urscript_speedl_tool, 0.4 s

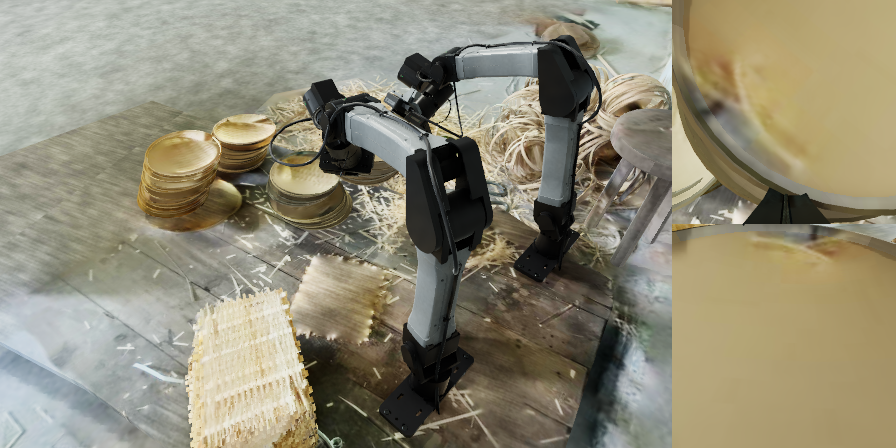R 116 595 888, -68 51 -52, -64 -7 77, 96. L 35 583 786, 16 80 58, 97 -4 -22, 0. Camera 792, 0 69 73, 100 0 0

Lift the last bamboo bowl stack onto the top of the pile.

speedl(in_tool([0.060, 0.100, 0.077, 0.04, -0.02, 0.01]), a=5) # right
rq_move(11) # right
speedl(in_tool([0.008, -0.136, -0.035, 0.00, 0.00, -0.01]), a=5) # left
rq_move(255) # left
